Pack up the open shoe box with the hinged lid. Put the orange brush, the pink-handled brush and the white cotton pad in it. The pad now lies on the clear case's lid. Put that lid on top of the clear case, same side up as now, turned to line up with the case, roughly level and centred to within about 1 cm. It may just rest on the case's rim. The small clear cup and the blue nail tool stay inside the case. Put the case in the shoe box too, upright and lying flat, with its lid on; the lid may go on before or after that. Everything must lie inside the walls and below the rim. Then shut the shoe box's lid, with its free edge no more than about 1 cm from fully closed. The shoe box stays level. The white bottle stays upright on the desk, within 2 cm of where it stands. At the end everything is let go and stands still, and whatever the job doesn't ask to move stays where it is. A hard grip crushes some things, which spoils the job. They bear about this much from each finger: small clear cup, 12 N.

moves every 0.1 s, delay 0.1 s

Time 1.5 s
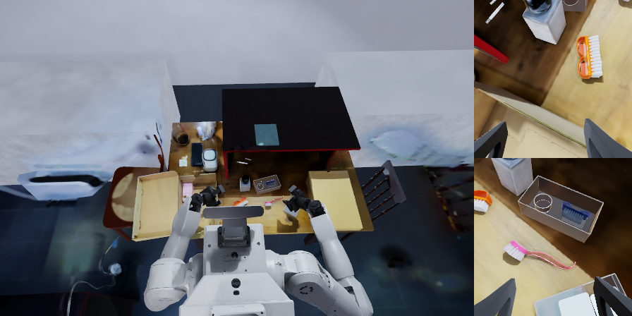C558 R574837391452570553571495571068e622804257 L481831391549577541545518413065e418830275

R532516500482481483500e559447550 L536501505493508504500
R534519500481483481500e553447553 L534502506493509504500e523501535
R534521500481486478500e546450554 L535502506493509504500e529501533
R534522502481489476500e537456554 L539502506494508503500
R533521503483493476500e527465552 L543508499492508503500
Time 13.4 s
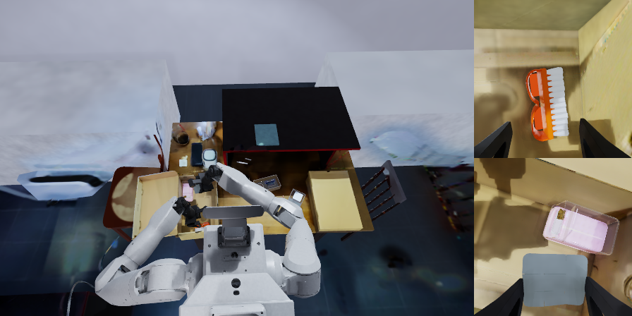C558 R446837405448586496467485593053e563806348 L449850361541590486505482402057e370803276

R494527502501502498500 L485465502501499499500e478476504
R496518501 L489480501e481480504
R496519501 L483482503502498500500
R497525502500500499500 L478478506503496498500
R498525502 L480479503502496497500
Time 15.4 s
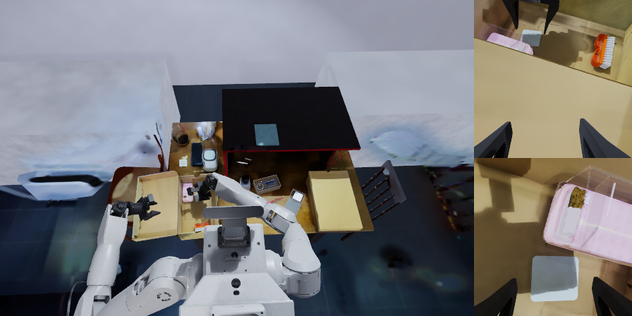C558 R443858404452588497468486594065e557811343 L394823371564570532544500410057e366794246

R505478506500501502500e504498502 L486501502502496497500
R504481502e504500500 L489499502502497497500
R503483499 L488500502502497497500
R502487500500499501500 L489499502501497498500
R502489501 L493500501501498498500
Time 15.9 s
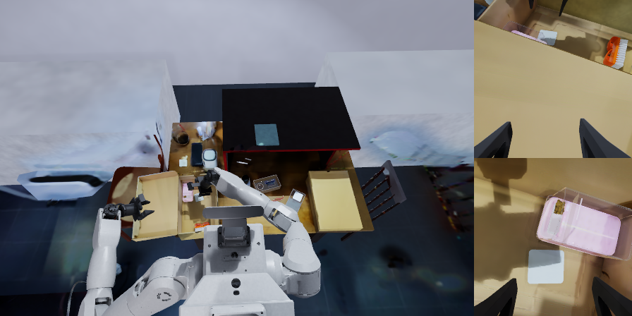C558 R444848406450586497469485594065e559809345 L388823372565566538550501413057e368796244

R503491502 L496500501
R503490503
R502490503
R502491502500500501500
R502491501
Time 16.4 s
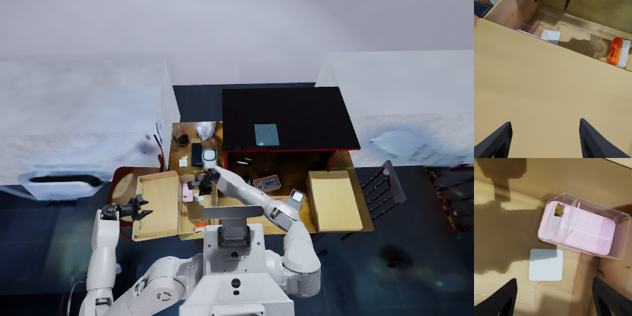C558 R444844406449586496468485594065e560808345 L387823372565565539550501414057e369797244

R502493501
R502496501
R501498501
R501499501
R502499501
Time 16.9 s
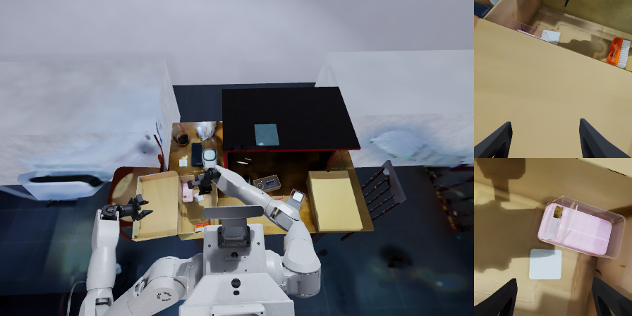C558 R444843406449586496468485593065e561808346 L387823372565565539550501414057e369797244

R502499501
R501499501
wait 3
R507491499499500502500
R514482497499500503500
R525477497498500503500
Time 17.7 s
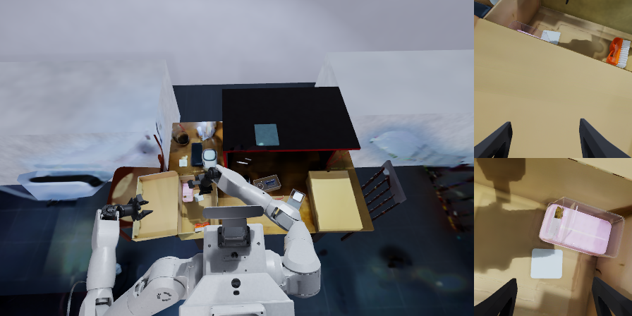C558 R446839405447584495468485594065e564808346 L387823372565565539550501414057e369797244

R531480496498499502500
R534484494498499501495
R535488493497499500495
R536494491496499499495
R537497492496499498495
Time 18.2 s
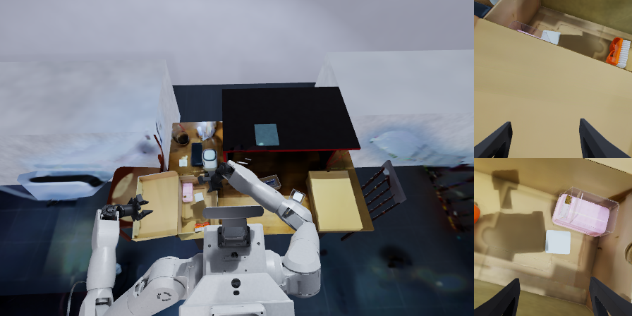C558 R462829403445583490467489594060e577806345 L387823372565565539550501414057e369797244

R538500491496499498495
R538501492497499497500
R538503492497500497500
R537504492497500498500
R538505492498501498500
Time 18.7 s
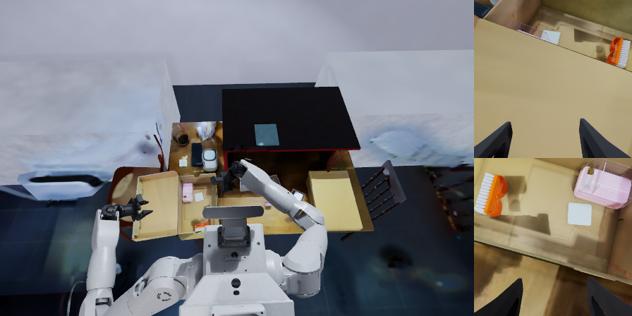C558 R480829400449584485466496594056e590803341 L387823372565565539550501414057e369797244

R538507492498502498500
R538508491498502498500
R538509492499503498500
R538510491499504498500
R537510492499504498500
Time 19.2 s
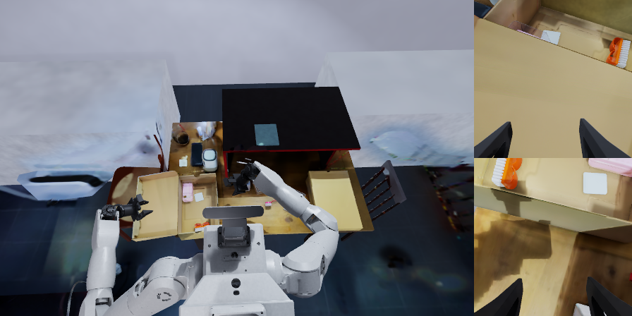C558 R498831397450585485470499595056e604801333 L387823372565565539550501414057e369797244

R537511492500504498500e529492479
R537511493501505499500
R538511493500505499500
R538512493500505498500
R537512492500504498500
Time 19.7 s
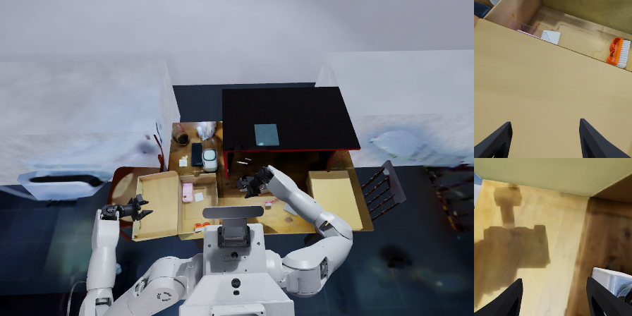C558 R515835395451587489478500597056e617797324 L387823372565565539550501414057e369797244

R536511491500504499500
R537511492500505499500
R538511492500505498500
R537512491500504498500
R537511492500504498500
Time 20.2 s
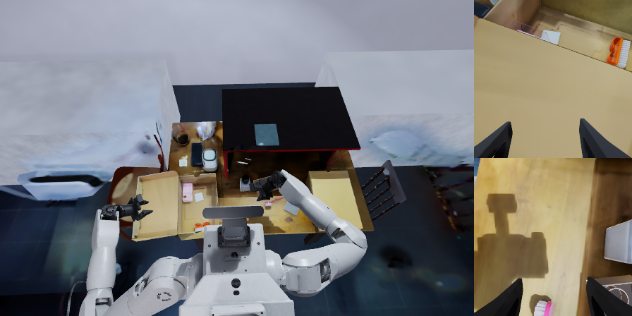C558 R533839393452587493485500599056e628793313 L387823372565565539550501414057e369797244

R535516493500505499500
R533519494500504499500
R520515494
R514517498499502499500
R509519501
